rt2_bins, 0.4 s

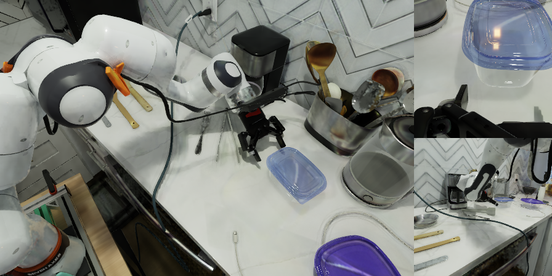R 664 -193 41, -5 -85 -52, -100 7 -1, 95. Camera 237 -420 654, 38 51 -77, 80 -60 0

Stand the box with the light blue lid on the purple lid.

0 126 113 121 127 129 127 1
